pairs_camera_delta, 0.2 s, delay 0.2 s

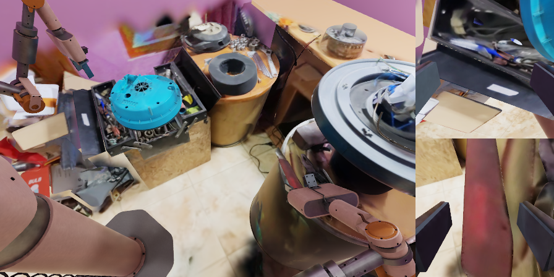R 291 154 654, -9 -6 99, 98 -16 8, 57. L -513 -281 838, 6 57 82, 78 49 -40, 78. Camera 653, -2 -58 -82

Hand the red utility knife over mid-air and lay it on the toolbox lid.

R: position x=-2 y=+2 z=+7 rotation rx=-0.1 ry=-0.1 rz=+0.0 grip=-41
